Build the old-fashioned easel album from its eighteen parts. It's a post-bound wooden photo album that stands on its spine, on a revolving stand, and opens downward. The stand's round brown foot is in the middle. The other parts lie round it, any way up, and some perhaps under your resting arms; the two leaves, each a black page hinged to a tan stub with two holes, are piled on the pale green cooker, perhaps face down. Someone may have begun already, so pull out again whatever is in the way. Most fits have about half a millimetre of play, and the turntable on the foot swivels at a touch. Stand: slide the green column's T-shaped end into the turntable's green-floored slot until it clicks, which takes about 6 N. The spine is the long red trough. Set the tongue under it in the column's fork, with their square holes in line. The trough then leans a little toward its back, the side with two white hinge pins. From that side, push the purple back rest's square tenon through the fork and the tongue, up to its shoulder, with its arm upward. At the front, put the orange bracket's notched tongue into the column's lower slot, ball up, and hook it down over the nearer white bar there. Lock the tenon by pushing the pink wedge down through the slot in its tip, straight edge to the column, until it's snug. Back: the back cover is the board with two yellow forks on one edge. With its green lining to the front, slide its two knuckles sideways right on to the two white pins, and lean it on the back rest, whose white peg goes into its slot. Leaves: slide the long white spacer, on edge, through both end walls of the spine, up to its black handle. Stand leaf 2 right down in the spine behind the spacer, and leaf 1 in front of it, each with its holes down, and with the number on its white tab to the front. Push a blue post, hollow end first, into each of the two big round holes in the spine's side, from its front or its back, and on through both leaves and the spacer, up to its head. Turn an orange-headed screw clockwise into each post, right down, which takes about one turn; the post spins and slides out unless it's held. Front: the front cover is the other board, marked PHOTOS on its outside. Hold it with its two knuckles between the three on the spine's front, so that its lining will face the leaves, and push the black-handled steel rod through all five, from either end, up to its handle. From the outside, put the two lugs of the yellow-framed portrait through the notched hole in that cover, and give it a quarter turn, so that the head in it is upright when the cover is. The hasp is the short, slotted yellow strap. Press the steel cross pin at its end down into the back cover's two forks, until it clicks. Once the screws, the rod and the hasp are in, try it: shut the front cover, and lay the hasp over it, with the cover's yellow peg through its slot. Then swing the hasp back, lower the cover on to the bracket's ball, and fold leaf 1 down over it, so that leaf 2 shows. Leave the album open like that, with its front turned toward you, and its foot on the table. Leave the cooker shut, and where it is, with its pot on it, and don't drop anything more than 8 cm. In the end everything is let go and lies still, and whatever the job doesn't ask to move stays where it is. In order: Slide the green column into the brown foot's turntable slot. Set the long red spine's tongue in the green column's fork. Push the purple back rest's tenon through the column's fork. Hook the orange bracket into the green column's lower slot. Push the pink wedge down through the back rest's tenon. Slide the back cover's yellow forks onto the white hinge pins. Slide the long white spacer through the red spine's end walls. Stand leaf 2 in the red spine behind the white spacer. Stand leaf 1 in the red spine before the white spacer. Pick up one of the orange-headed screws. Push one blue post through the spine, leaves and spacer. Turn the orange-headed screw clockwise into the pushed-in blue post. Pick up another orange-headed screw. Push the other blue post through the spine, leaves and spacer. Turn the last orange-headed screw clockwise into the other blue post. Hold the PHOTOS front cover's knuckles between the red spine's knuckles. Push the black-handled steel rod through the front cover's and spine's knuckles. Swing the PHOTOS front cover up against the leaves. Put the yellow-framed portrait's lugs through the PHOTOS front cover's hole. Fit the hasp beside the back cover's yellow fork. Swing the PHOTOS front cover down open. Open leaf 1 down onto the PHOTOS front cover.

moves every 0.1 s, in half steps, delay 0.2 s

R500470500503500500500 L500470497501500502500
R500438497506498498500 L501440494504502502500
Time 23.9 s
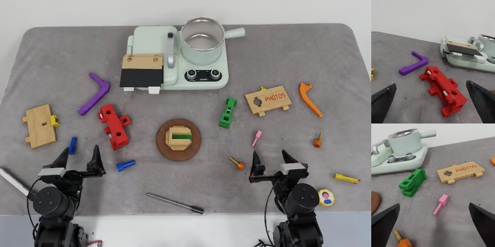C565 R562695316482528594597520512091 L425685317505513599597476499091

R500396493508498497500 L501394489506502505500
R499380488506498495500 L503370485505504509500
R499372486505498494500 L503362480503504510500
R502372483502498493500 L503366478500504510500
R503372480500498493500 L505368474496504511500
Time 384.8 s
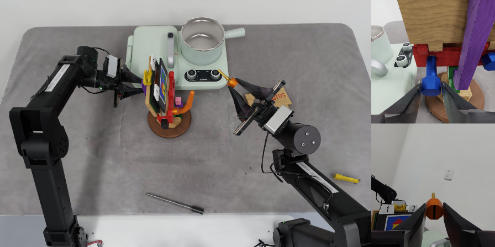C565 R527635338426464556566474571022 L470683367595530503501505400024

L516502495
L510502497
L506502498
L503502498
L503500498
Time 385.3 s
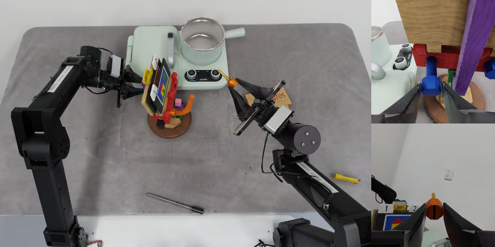C565 R527635338426464556566474571022 L471683367595530503501504400024

L503500498
L503502498
L503502498
L503500498
L503500498
L503502498
L503502498
L503500498
L503502498
L501502504500518500500
L499502511503536500500
L499500498502528496500
L503500478496512498500
L507498487
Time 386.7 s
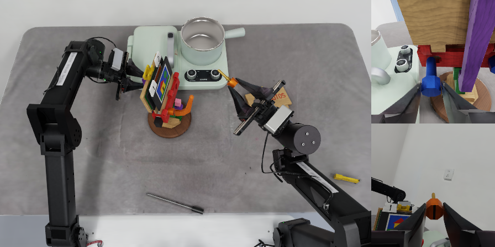C565 R527635338426464556566474571022 L471684370595530490487506401024

L508500494
L508506494
L509508495
L509506495
L509504495
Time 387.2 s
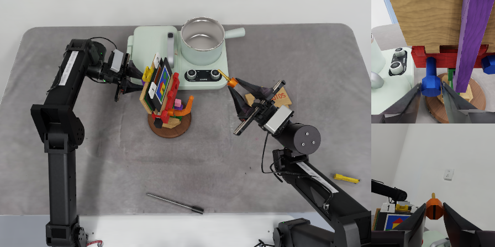C565 R527635338426464556566474571022 L472683369595530489486507401024

L508502494
L508502494
L506502495
L504504495
L504504495
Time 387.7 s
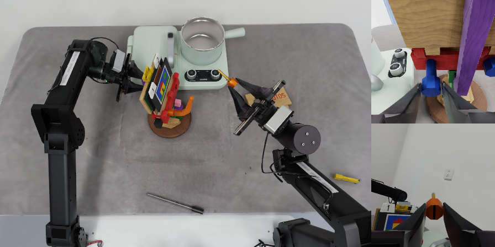C565 R527635338426464556566474571022 L473683369595530489487507401024

L502504496
L502502496
L504504495
L504504495
L502502496
L502504496
L502504496
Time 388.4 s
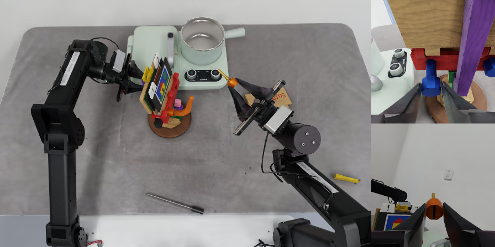C565 R527635338426464556566474571022 L473683369595530489487507401024

L502504496
L502504496
L504504495
L503504500494510495500
L503506500495508494500
L502504493495504494500
L499502496
L500504497
L500504497
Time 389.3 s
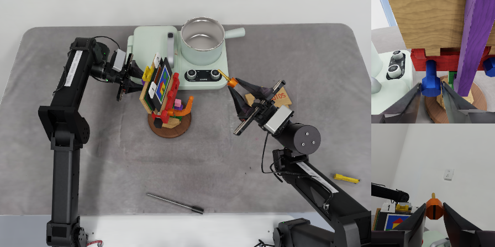C565 R527635338426464556566474571022 L474683369595528486484507402024

L500504497
L500504497
L499504498
L499504498
L500504497
L500504497
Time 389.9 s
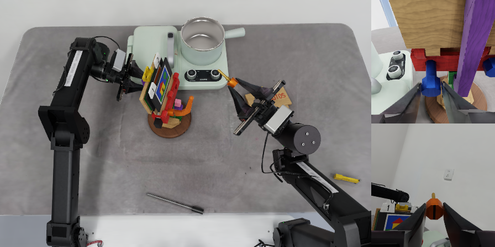C565 R527635338426464556566474571022 L474683369595528486484507402024

L500504497
L500504497
L500504497
L499504498
L499504498
L499502498
L500502500
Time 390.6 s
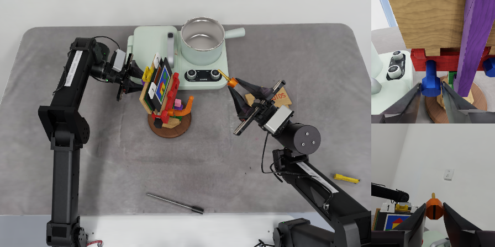C565 R527635338426464556566474571022 L474683369595528486484507402024

L500502500
hold
hold
hold
hold
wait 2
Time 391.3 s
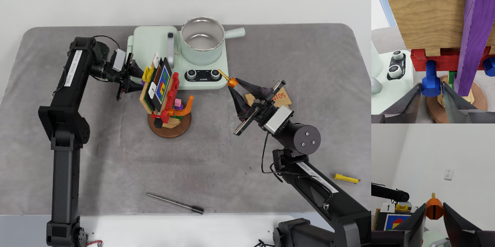C565 R527635338426464556566474571022 L474683369595528486484507402024

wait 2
R492512519503502488490
R482524539508504474490
R469550564512500453490
R461568578518498438490
R457584579525490431490
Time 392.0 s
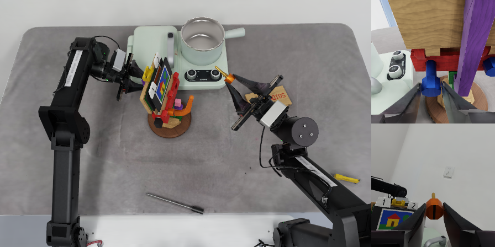C565 R524638345422473556562461568022 L474683369595528486484507402024

R454592575529484430490
R457598566534474433490
R461600555537466436490
R465598537538456448490
R467596526540450457490
